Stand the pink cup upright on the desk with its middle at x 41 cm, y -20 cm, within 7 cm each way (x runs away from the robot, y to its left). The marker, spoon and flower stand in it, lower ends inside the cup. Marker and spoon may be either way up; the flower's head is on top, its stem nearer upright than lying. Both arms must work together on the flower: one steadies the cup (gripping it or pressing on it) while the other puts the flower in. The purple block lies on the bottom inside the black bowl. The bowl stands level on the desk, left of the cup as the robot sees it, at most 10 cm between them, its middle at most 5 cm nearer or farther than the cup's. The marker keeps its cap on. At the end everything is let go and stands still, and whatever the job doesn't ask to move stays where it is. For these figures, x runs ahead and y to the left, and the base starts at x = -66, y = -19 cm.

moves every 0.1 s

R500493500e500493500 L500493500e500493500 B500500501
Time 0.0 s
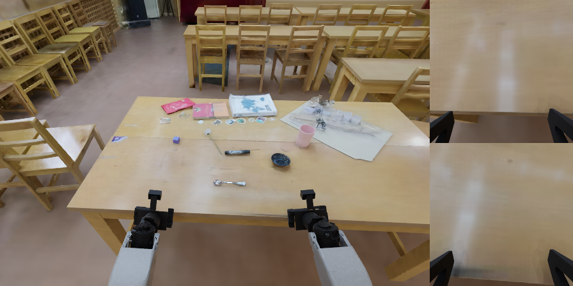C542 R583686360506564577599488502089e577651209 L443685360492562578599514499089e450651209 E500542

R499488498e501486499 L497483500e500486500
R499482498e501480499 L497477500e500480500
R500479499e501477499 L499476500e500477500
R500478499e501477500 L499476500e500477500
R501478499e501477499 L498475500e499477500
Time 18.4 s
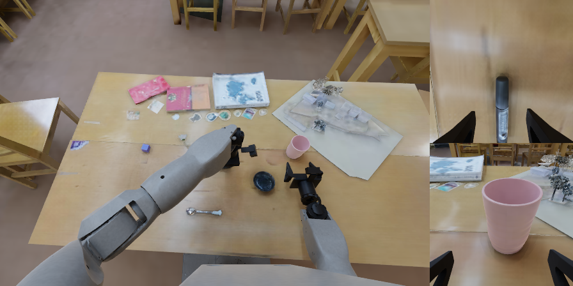C563 R585708333499524597600500501089e574647183 L513711334500600501507501400048e440638256 E500563

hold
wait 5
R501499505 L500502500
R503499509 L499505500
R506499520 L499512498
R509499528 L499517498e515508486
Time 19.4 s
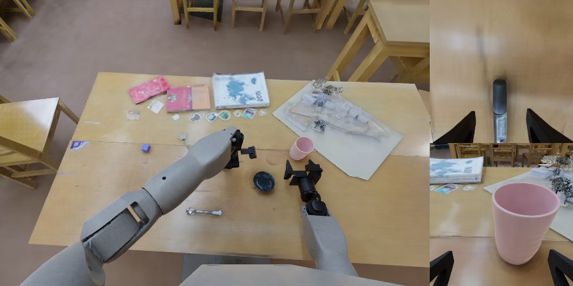C563 R586709337499524597600501501089e574648187 L512714334500600500507500400048e442639254 E500563

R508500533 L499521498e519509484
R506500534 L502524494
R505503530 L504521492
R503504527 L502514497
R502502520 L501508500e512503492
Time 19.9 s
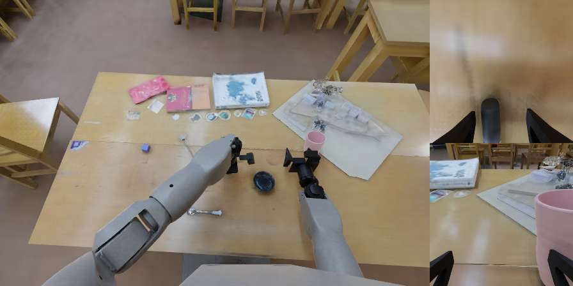C563 R588710350499524597600501500089e575650200 L512724332500600499507499400048e448642250 E500563

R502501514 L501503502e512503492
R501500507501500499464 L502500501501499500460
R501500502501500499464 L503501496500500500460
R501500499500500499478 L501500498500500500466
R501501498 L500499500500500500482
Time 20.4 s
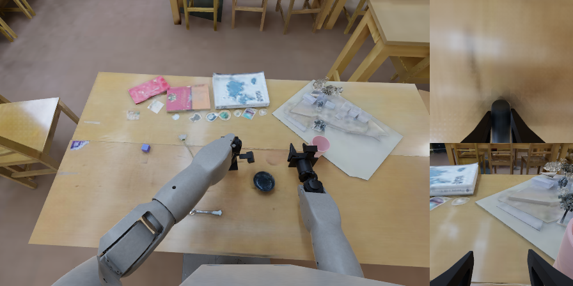C563 R588709355500521598600501500051e575651204 L512725334500600500508500400019e451643248 E500563

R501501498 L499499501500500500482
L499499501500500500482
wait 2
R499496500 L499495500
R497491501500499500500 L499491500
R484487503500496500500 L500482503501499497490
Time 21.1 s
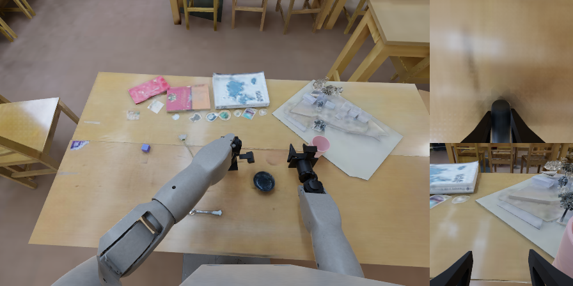C563 R587708355499522597600500501052e575651204 L512724333500600500507499400019e451643248 E500563

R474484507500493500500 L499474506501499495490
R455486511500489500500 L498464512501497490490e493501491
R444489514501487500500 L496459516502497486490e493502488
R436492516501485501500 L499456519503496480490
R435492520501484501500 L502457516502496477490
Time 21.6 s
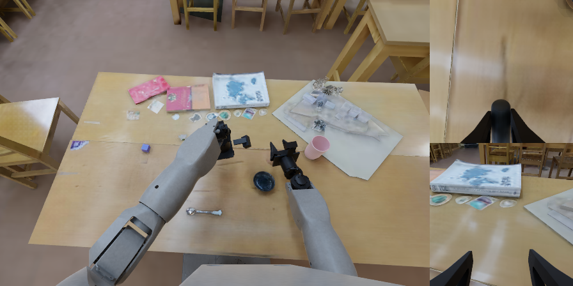C563 R562706358478523595597500523052e574651206 L512706340525597502513498401019e447644245 E500563

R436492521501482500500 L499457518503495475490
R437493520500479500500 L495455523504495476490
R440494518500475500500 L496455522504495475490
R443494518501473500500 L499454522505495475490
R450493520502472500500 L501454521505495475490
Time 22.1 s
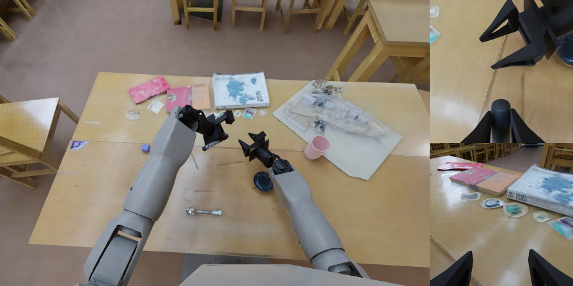C563 R530706362443523579581502559052e574651220 L508687351560579511522496403019e446645241 E500563

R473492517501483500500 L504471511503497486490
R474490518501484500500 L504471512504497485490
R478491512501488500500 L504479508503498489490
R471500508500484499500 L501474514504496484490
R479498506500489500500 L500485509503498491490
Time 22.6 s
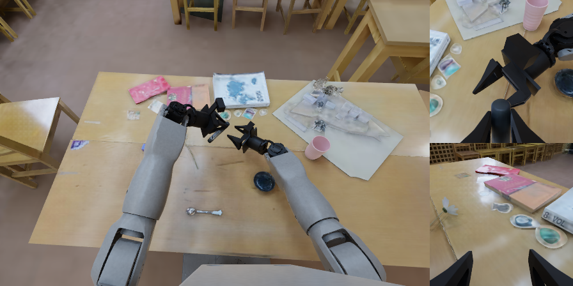C563 R515705367421523556558501581052e574647239 L509673358579558520527496404019e451646240 E500563

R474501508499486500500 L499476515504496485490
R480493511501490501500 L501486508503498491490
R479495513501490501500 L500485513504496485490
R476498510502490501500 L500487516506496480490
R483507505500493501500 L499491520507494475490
